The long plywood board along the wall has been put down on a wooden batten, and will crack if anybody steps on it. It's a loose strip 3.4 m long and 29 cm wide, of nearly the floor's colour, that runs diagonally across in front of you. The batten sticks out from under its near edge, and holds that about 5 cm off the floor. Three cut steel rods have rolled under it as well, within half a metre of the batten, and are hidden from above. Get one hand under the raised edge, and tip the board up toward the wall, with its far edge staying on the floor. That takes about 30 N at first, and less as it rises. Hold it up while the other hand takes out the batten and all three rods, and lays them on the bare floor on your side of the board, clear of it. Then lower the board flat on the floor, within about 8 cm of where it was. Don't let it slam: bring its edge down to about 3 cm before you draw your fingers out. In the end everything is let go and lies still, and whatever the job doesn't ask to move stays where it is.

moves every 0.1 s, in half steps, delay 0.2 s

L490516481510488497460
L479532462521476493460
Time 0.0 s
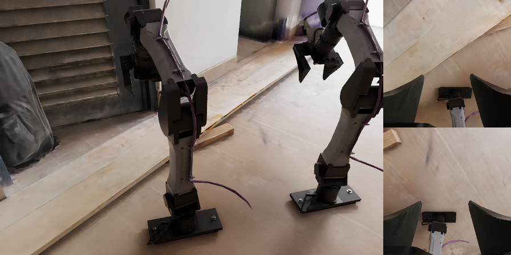C535 R602610481490590543597499524087 L467609453488587548597501523087

L477536444529466488474
L484526437535462488500
L487526443539464487500
L487534445537464485500
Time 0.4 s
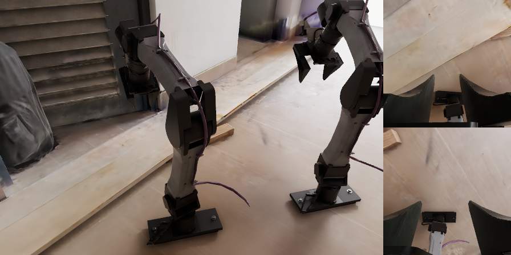C535 R602610481490590543597499524087 L463616448483584551594498533046

L488538449536466483500
L488536451538468483500
L488534455538468483500
L489534457540470485500
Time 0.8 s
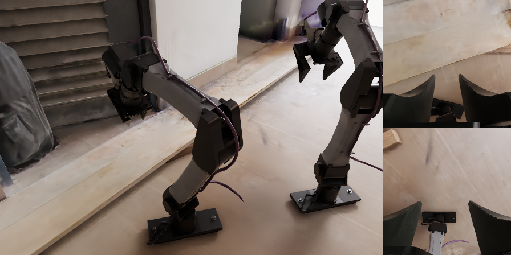C535 R602610481490590543597499524087 L457624436472574562582485555045

L489532459541470487500
L489532459541472487500
L489530461541472489500
L487530463541474489500
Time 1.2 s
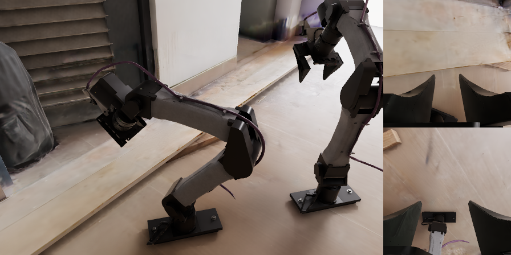C535 R602610481490590543597499524087 L453631428463566566568471567045

L485530463541474491500
L483528464541474493500
L483528464541474493500
L483528464541474493500
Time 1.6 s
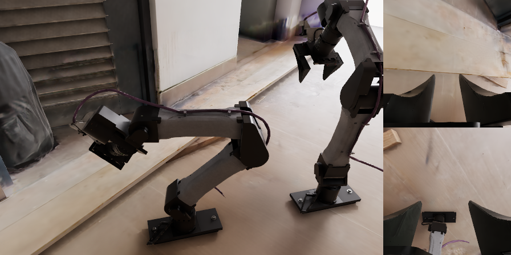C535 R602610481490590543597499524087 L448640417450556567547453575045

L483528464542472495500
L481530464541472493500
L481530462543472491500
L479532460543470491500
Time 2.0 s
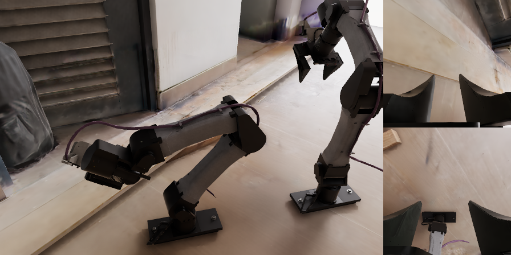C535 R602610481490590543597499524087 L444647409439547564532440574045

L479534460543470491500
L481534460543470489500
L481534460545468486500
L481534458545466486500
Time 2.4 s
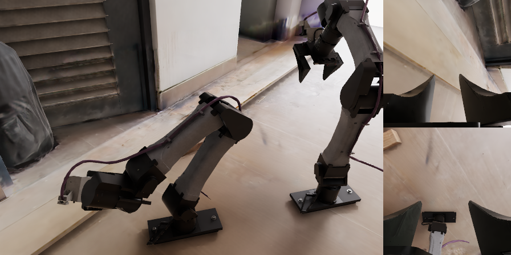C535 R602610481490590543597499524087 L438655399427537557513426565045

L483534460547466486500
L483536460548466484500
L493522479538478485500
L494520483538480485500
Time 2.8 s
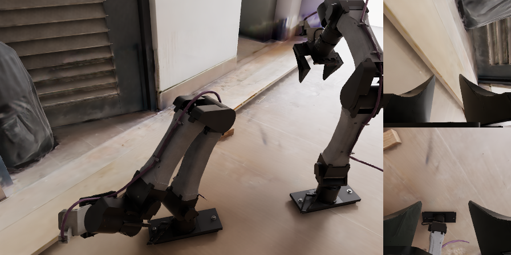C535 R602610481490590543597499524087 L433663390417531547499416554045

L489518475531480490500
L489524473531478490500
L496516486527484491500
L497512488523486491500
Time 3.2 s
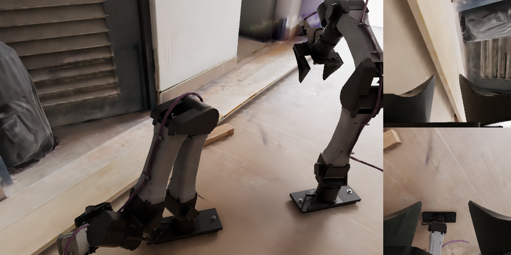C535 R602610481490590543597499524087 L430666385414529541490410542045

L496512486519486492500
L494514485515486492500
L496514484515488492500
L496512484513488494500
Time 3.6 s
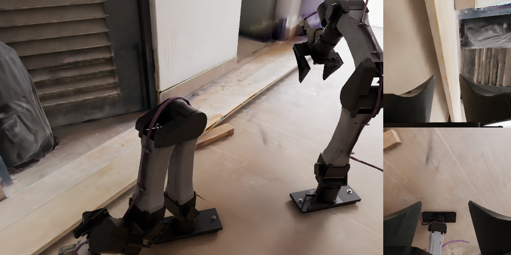C535 R602610481490590543597499524087 L428669382411527537484406530045

L496510484512488497500
L494510485510488497500
L497510488511490495500
L499506492509492495500
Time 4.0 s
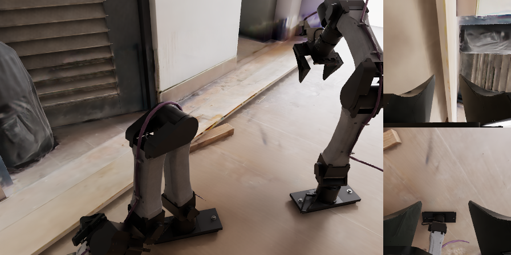C535 R602610481490590543597499524087 L427671380410527534481405525045

L501502494506494497500
L500500496
hold
hold
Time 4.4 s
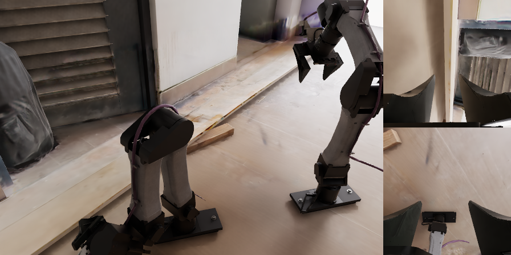C535 R602610481490590543597499524087 L427672379410528533478405521045

hold
hold
hold
L485504512
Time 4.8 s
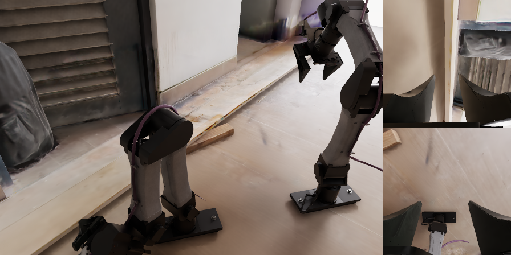C535 R602610481490590543597499524087 L427672379409528532478405520045

L471508524
L460514537
L459518541507498493500
L460518537507496493500
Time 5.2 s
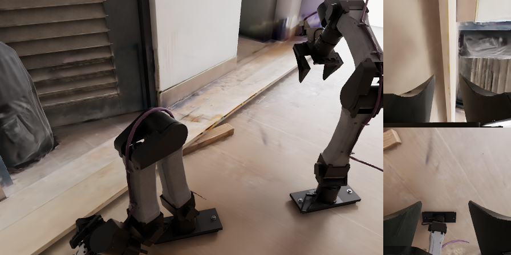C535 R602610481490590543597499524087 L424672379408526531481405523045

L463518529505494493500
L468514520505494493500
L475508511503494496500
L475502507
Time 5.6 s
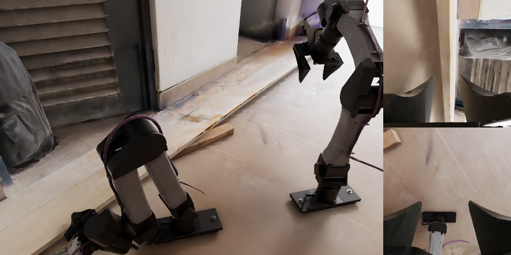C535 R602610481490590543597499524087 L418675387409527533479404521045

L475500507
L473500509
L471500508
L470498506
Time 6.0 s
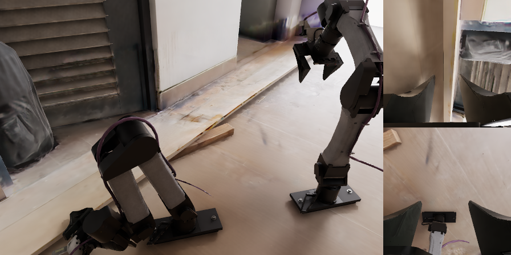C535 R602610481490590543597499524087 L416676389409529531476405519045

L470498506
L474496505
L478494503496500502495
L480492500497500504495
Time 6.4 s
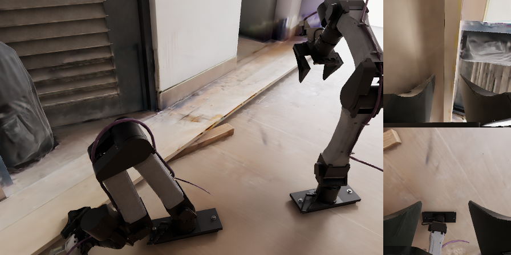C535 R602610481490590543597499524087 L415677391410529531476405519045

L482492500
L484490500
L484492500
L484492500
